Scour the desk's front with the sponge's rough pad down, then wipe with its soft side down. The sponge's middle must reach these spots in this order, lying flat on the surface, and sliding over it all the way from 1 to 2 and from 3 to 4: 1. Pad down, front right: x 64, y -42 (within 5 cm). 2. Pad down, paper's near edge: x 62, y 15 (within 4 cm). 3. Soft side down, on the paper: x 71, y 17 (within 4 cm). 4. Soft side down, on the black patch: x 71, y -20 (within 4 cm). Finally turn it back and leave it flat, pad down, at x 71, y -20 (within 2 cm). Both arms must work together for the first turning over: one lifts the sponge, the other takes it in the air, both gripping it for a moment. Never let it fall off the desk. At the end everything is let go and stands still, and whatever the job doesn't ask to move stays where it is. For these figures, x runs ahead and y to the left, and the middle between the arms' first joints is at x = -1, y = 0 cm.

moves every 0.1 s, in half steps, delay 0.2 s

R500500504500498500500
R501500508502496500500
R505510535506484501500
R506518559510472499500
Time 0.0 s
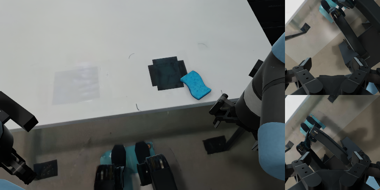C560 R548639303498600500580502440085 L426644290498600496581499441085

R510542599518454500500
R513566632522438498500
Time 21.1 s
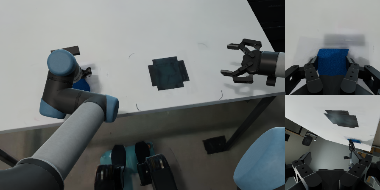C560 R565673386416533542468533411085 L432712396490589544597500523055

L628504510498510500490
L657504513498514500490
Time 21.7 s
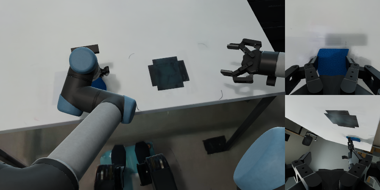C560 R565673386416533543468534411085 L451712398492590544598500517055

L697504515498518500490
L699504515498518500490
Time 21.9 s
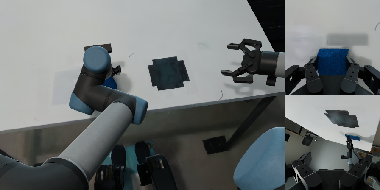C560 R565673386416533543468534411085 L462712399494590544599500514055

L699506515498518500490
L699506515498518500490
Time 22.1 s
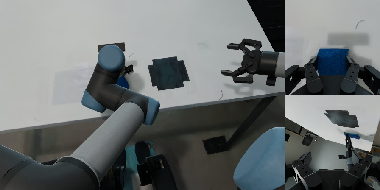C560 R565673386416533542468534411085 L473712400495590544599500510055

L699506515498518500490
L695506515498518500490
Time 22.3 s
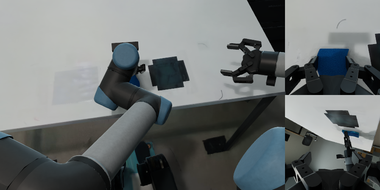C560 R565673386416533542468534411085 L485712401497590544600501506055

L693506515498518500490
L676506511500516500490
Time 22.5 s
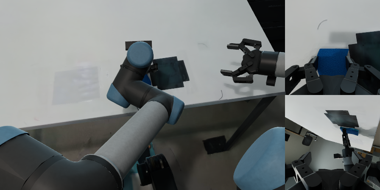C560 R565673386416533542468534411085 L496712402498590544600501503055

L658506509500514500490
L620506506500510500490
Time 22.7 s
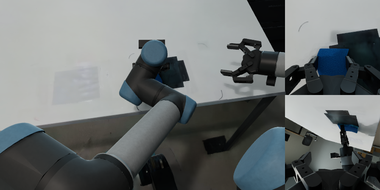C560 R565673386416533542468534411085 L508712404500590544600501499055

L588506504498508498490
L556502501
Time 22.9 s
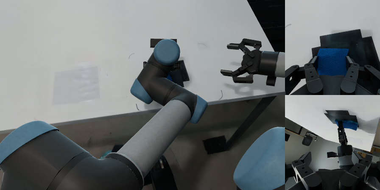C560 R565673386416533542468534411085 L517712404501590544600501496055

L534496499
L520476498496500498490
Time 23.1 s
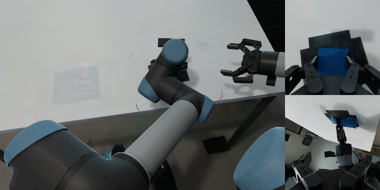C560 R565673386416533542468534411085 L523712405502590544600501494055

L512458497494498495490
L502438496483488484490
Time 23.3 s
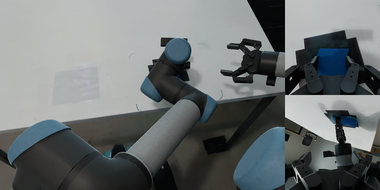C560 R565673386416533542468534411085 L525712405503590544600500494055

L496420498475480471490
R498500500 L486416497460468454490
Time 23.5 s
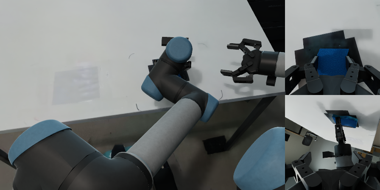C560 R565673386416533542468534411085 L525711405503590543600500494055

R496500502 L476418498447458441490
R482498504 L468424497436450430490
